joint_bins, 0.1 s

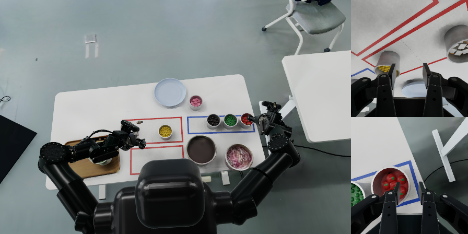R joints 71 -46 -34 43 -38 29 6, 453 -504 81, 41 -4 -91, -33 -94 -10, 35. L joints -85 36 17 -102 60 -23 24, 375 129 139, 36 -30 -88, 59 81 -3, 45. Camera -36 -47 1313, 40 -1 -91, -7 -100 -2

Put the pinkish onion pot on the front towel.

135 120 126 140 122 129 128 105 127 137 129 127 127 124 124 134
